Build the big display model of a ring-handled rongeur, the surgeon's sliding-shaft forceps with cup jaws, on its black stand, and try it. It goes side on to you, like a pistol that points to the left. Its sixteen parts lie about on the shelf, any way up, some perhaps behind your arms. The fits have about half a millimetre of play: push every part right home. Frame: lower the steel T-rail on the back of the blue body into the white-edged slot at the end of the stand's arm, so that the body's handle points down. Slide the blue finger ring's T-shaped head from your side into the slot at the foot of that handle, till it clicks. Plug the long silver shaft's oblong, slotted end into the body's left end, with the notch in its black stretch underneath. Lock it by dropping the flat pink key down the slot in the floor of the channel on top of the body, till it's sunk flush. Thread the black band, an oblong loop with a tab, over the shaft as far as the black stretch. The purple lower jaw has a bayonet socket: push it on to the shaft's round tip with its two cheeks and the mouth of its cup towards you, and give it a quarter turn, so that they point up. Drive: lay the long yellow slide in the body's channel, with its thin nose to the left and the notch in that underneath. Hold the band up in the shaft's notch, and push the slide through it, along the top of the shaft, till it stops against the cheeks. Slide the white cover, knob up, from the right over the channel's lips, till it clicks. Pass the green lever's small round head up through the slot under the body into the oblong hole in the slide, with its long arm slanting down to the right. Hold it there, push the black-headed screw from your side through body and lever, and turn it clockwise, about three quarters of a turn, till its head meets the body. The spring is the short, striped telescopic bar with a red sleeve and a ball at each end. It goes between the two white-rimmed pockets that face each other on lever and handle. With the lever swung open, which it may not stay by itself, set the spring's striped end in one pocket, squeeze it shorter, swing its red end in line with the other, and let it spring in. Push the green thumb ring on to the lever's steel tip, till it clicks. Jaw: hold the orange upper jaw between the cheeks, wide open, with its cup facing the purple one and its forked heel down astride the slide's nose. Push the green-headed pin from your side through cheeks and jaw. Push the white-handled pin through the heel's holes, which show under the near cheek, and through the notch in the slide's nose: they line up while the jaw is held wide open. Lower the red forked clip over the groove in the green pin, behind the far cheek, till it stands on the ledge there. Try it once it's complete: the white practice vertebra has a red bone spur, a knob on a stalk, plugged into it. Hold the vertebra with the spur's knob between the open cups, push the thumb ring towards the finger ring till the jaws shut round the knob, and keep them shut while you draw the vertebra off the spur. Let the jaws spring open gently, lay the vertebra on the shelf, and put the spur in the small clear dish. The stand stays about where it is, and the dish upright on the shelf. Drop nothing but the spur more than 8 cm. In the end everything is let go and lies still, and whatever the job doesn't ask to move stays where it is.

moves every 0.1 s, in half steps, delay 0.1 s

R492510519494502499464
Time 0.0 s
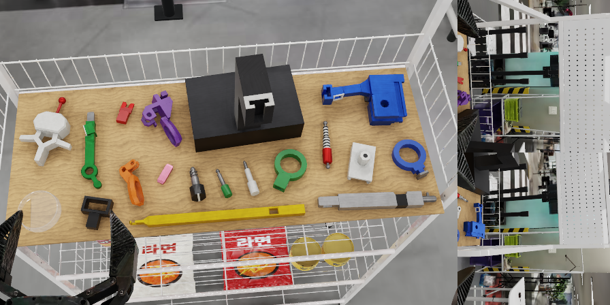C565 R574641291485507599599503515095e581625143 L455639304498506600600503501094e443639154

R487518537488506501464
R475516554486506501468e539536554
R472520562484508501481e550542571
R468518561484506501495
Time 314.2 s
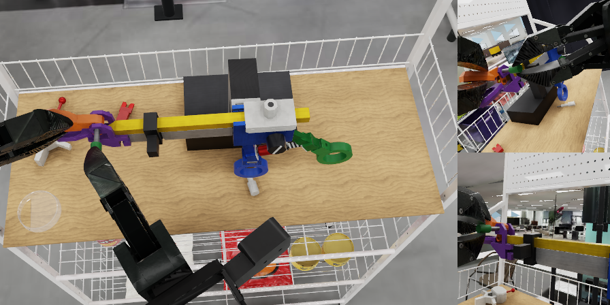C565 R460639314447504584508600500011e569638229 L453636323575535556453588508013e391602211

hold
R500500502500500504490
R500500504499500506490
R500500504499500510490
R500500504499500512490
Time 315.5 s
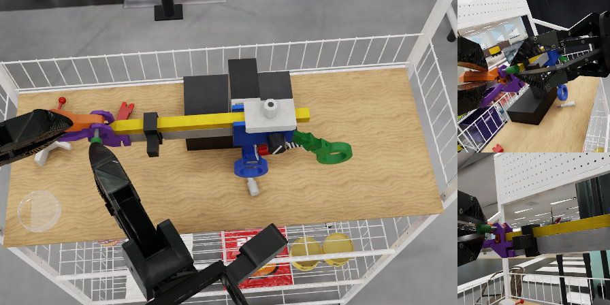C565 R460639316447494584488599499011e568639226 L453636323575535556453588508013e391602211

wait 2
R500500502500500498490
R500500504501500494490
R500500504501500490490
R500500504501500486490
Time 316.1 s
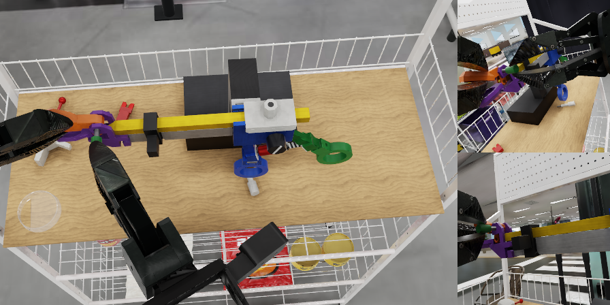C565 R460639316447495585489599499011e568639226 L453636323575535556453588508013e391602211

R500500502501500486490
R500500502501500486490
R500500502501500486490e506484529
R500500502501500486490e507482531
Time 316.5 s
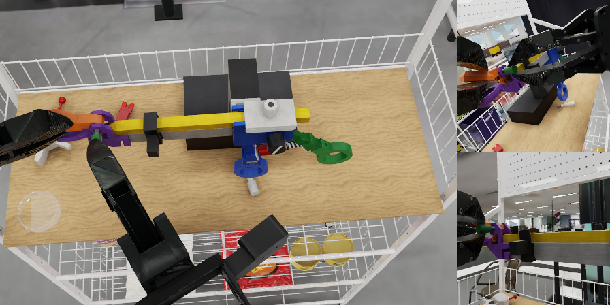C565 R460639317447500585499600499011e568637230 L453636323575535556453588508013e391602211

R500500502501500486490
R502500502501500486490
R502500500501498492490
hold
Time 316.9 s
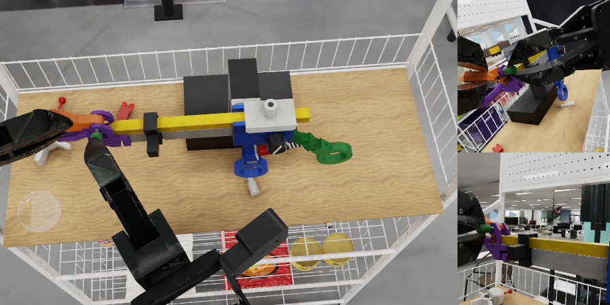C565 R460639317447505585508600499011e569635234 L453636323575535556453588508013e391602211

hold
hold
hold
R500500502500500498490
R500498504501500494490
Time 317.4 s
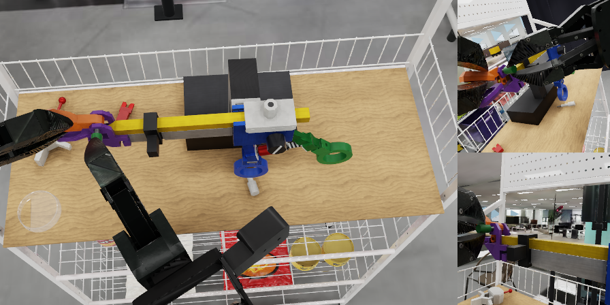C565 R460639317447505585508600499011e570634235 L453636323575535556453588508013e391602211

R499498506501500492490
R500500504501500490490
R500500504501502488490
R500498504501500488490
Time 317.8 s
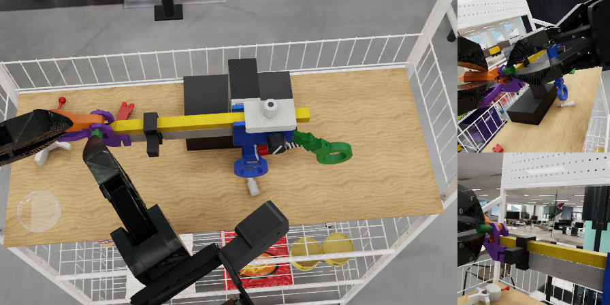C565 R460639318447508585514599499011e570633237 L453636323575535556453588508013e391602211

R500498504501500490490
R502500504501500490490
R500500504501500490490
R500498504501500490490
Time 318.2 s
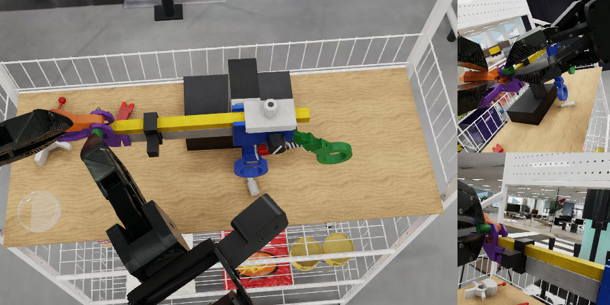C565 R460639319448512585521598499011e569631239 L453636323575535556453588508013e391602211

R502498504503500488490
R502500504503500488490
R502498504501502494490
R502498502
